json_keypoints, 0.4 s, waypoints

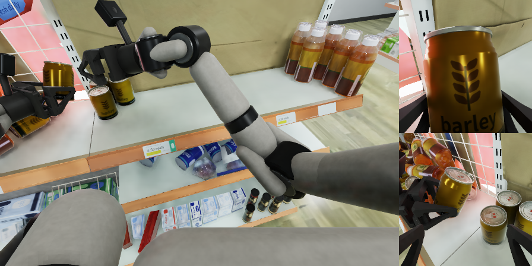R 493 296 206, 33 89 -31, 88 -41 -23, 89. L 503 427 141, 90 -39 -17, -39 -92 7, 67. Base. Camera 61 59 422, 70 1 -71, 0 -100 -2
{"right": {"points": [453.9, 189.2, 243.4, 445.0, 318.3, 218.5, 541.1, 274.1, 193.0]}, "left": {"points": [394.2, 473.8, 161.4, 485.7, 386.5, 143.5, 519.5, 466.8, 137.8]}, "base": [0.0, 0.0, 0.000]}

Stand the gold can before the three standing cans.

{"right": {"points": [448.7, 210.9, 252.8, 439.6, 341.0, 234.5, 532.3, 297.0, 198.5]}, "left": {"points": [389.0, 471.8, 162.6, 481.3, 387.8, 151.7, 512.3, 452.2, 152.6]}, "base": [0.0, 0.0, -0.001]}
